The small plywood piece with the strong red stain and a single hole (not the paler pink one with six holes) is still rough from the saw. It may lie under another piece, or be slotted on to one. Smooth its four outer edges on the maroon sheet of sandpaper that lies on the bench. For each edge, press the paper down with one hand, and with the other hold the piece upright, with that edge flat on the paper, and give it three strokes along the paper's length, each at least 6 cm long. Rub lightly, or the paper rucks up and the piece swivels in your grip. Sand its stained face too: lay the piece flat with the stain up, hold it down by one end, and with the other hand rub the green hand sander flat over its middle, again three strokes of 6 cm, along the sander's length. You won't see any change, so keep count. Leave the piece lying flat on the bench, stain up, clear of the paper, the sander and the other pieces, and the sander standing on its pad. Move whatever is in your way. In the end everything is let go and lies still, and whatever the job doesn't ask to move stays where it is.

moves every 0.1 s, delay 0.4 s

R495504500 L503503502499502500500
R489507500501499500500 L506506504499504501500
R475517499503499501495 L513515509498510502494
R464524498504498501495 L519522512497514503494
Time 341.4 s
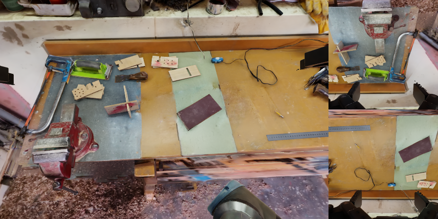C561 R592581326501587550400502498087 L409585317498588547400500495088

R448536498506497501490 L529533518494521504488
R441540498506496501495 L535538522493525505494
R436545497507496501490 L540544525492529505487
R436544497506497501495 L540545525492530505493
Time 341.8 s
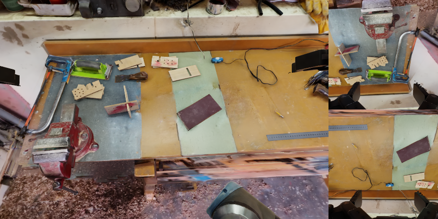C561 R587584326500586551400501497084 L412588319500589546400498502085

R435545497507497501490 L541547525492530506485
R435544498507497501495 L541547526492530506492
R435546497507496502490 L542546526492530506486
R435545497506496502495 L541546526492530506493
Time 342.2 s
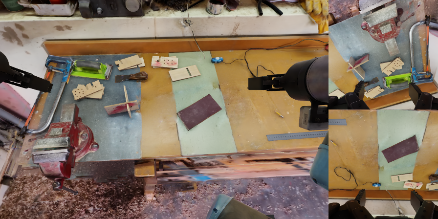C561 R566599325496582558400501493074 L425602326508592537406494533072

R435546497506496502490 L541545526492530506486
R435546498506496501495 L541545526492530506492
R435547497507496501490 L541545526492530505482
R435546497507496501495 L540546525493530505489
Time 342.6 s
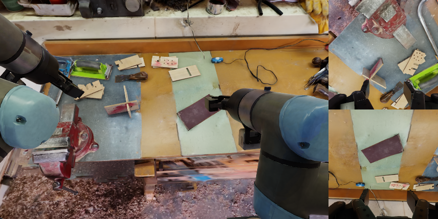C561 R543615324492576565401500488064 L439618335512596524425493566057

R436546497507497501490 L533550521494525504490
R436546497506497501495 L527553517495520504500
R435546497506497501490 L515549509497510502500
R435545497506496501495 L507542504499505501500
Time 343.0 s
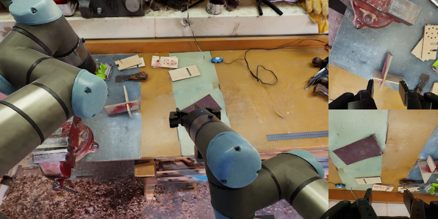C561 R519631324488570570401500483053 L454635344511599510455496589040

R436546500506496501489 L500529500
R438547503506496501494 L500520500
R452543515505498501495 L500509500
R467538525503499501500 L500505500
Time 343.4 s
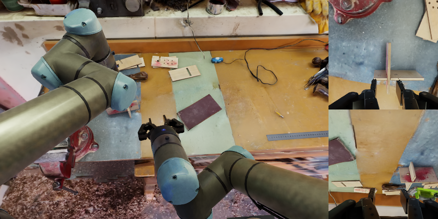C561 R496648323484564575402500479043 L463652350509600502476500597035

R485525526
R491517520
R497506509
R499503505
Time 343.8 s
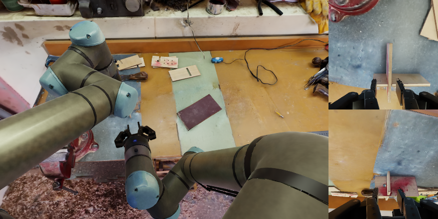C561 R476664326480558579403500475034 L463659350509600502476500597035

hold
hold
hold
hold
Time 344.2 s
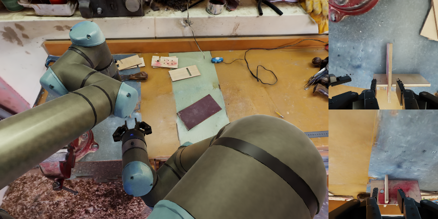C561 R473669332480558579403500475035 L463659350509600502476500597035

R498503505500500500494 L497504500
R496505510500500500494 L495508502
R492513524500501500489 L490521504499500500489
R490520534500501500494 L488530505499500500489
R491523536500501500495 L492535503500500500490
R493520529 L498531502
R495514519 L501523501
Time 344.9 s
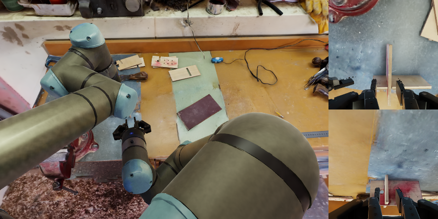C561 R472670335480558579403500475029 L462661350509600502477500597035

R496510513 L501516500
R498504506500500500476 L501507500500500500476
R499502503500500500476 L501503500500500500476
R500500501500500500478 L500500500500500500477
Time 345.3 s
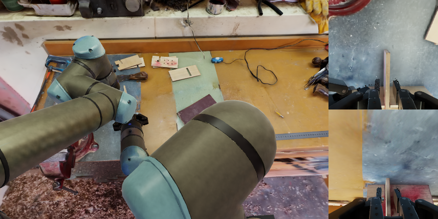C561 R469678346481558579403500476023 L460672351509600502477500597024

R500500500500500500493 L500499500500500500493
R500500500500500500493 L500499500500500500493
R500500500500500500493 L500500500500500500493
hold
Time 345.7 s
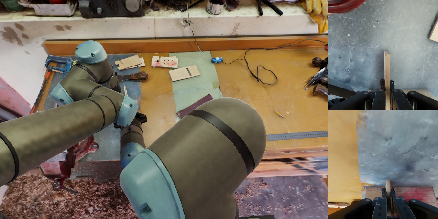C561 R468679348481558579403500476007 L460675351509600502477500597007

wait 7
L500495500
L500490500
L500483500
L500479501
L501476501
L500476501
L500476501
L500476500
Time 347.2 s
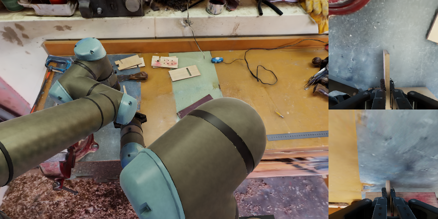C561 R468679348481558579403500476007 L460672351508600502477500597007

L500472500
L500468500
L501472501
L500479501
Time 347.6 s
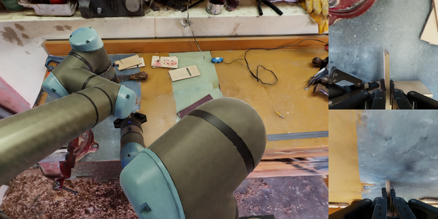C561 R468679348481558579403500476007 L460664351508600502477500597007

L500490501
L500495501
hold
hold
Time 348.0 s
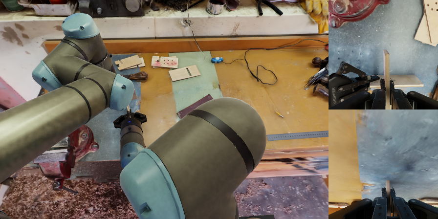C561 R468679348481558579403500476007 L460654351508600502477500597007

R500500500500500500514
R500500500500500500507
R500500500500500500521
R500500500500500500510
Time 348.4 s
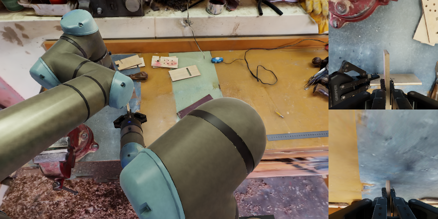C561 R468679348481558579403500476007 L460653351509600502477500597007

R501496495500500500513
R502493491
R505484479
R507478471
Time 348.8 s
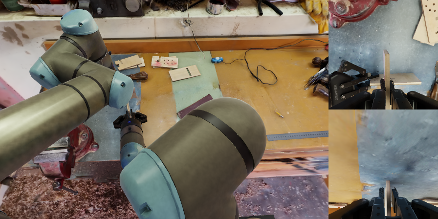C561 R468679348481558579403500476019 L460652351509600502477500597007

R510472463500501501500
R512471463499502502500
R525479480492511512500
R536488498486519521500
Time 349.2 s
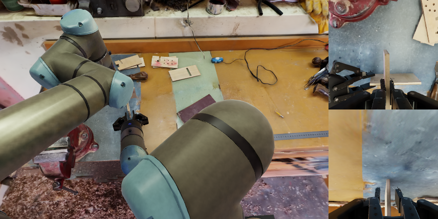C561 R470676344481558579403500476027 L460652351509600502477500597007

R545496514482527528500 L505499500
R545497515482527528500 L510499501499499500493
R546498516481528529500 L523499502499497500493
R546498516481527529500 L532501503499496500493
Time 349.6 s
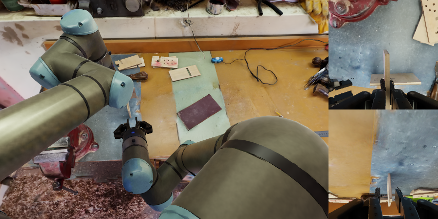C561 R476668334482561577402492484027 L460652351509600502477500597007

R545498515481527529500 L548501504500495500493
R545498515481527529500 L556500506500494500493
R545500513481527529500 L565500507500493500493
R545500512481527529500 L566501507500493501493
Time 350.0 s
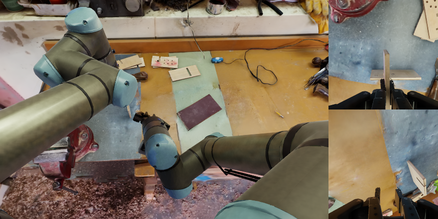C561 R493667339484572567412458523027 L464652352509600502475500597007

R545502509481527529500 L568504507499493501493
R545502508481528529500 L567506507499493501493
R545504506481528528500 L567510507499493500493
R545504505481527528500 L566512506500493500493
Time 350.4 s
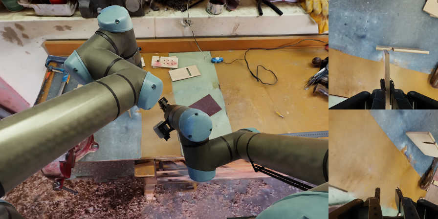C561 R509667344477580556445442560027 L485651354509600503468500595007

R545504504481527529500 L566515506500493500493
R546505504482527529500 L566516507500493501493
R545505504482527528500 L566517507500493501493
R545505504482527528500 L566517507499493501493
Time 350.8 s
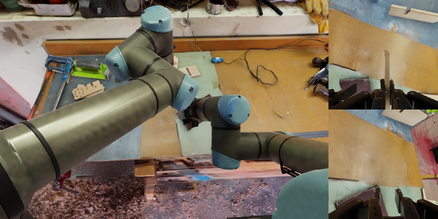C561 R526668347465582546492448585027 L509652357509600503459500591007

R539505504483524525500 L560518505499494500493
R534506503485521522500 L555519505499494500493
R520509502491512513500 L536524502500496500493
R511512501496506507500 L523527501
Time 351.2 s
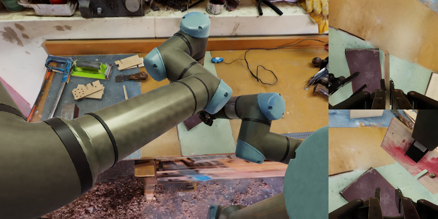C561 R542670348452577542537474589027 L532657360508600504451500587007

R502509500 L507525499
R501505500 L503521499
L500512499
L500508499
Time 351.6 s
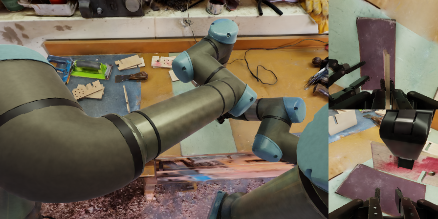C561 R553673349444571543560499580027 L550663362508600505446501584007

L499504498
L499504498
L499503498
hold
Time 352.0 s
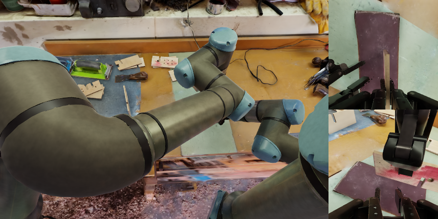C561 R554675349443570543560500580027 L551669362508600505446501584007

hold
R498505502 L498505501
R497511503 L496508502
R497514503 L496510503
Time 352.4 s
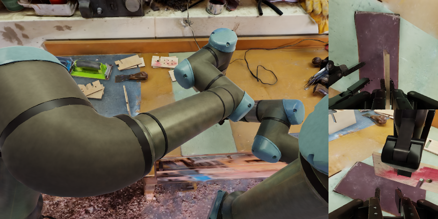C561 R554675349443570543560500580027 L551669361508600505446500584007

R499513501 L497509502
R500510500 L499508501
R500508499 L499507501
R500505499 L499504501
R500502499 L499502501
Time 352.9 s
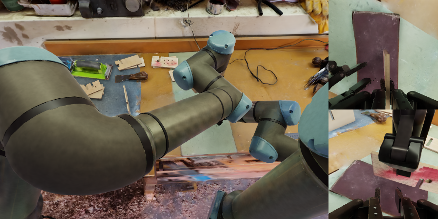C561 R553678350443570543560500580027 L550672362508600505446500584007

hold
hold
hold
hold
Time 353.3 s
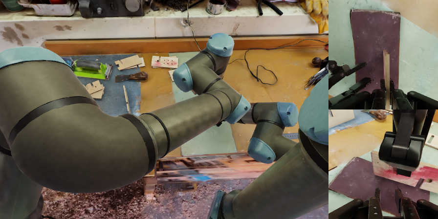C561 R553680350443570543560500580027 L550674362508600505446500584007

hold
hold
hold
hold
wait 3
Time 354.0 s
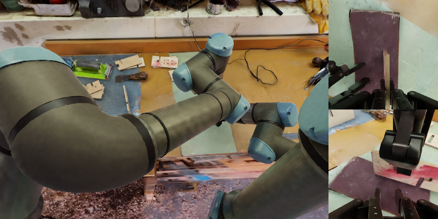C561 R553681350443570543560500580027 L550674362508600505446500584007

hold
R500501500 L500500500500500500514
R500502500 L500500500500500500506
L500500500500500500506
hold
L500500499501500498500
L499501499503500496500
